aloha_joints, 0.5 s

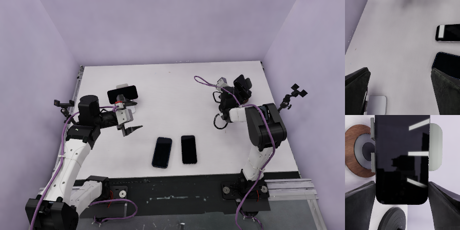R joints 10 107 49 32 42 -49, 445 -367 90, 76 -55 -33, 2 -49 87, 71. L joints -8 55 47 -19 58 49, 252 138 250, 35 -90 -25, -88 -23 -41, 87. Camera -185 7 963, 52 -1 -85, -3 -100 -1
[-0.138, 0.958, 0.813, -0.337, 1.014, 0.850, 1.00, 0.172, 1.873, 0.851, 0.554, 0.737, -0.857, 0.82]

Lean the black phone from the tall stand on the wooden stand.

[-0.138, 0.958, 0.813, -0.337, 1.014, 0.850, 1.00, 0.177, 1.875, 0.854, 0.558, 0.747, -0.854, 1.00]
